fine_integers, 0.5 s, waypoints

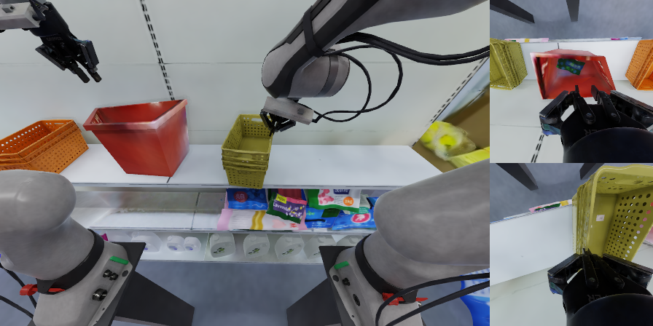R 407 -139 204, 18 18 -97, 18 96 22, 4. L 401 425 402, 20 -5 -98, 1 100 -5, 36. Camera -131 -54 557, 72 2 -69, 2 -100 -1
40711,-13912,20382,2995,29469,3025,356,40073,42534,40152,34,29441,-742,3597

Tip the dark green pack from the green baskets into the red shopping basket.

41050,-12997,19328,2802,29557,3400,9,39978,42510,40175,30,29417,-734,3615
